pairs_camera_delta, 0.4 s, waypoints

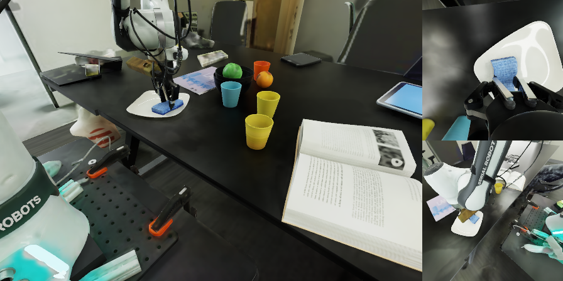R -165 -137 821, 1 81 59, -72 -40 57, 47. Camera 395, 0 -81 -59

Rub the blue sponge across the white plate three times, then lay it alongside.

position x=-43 y=-20 z=+33 rotation rx=+0.6 ry=-1.5 rz=-0.4 grip=-40
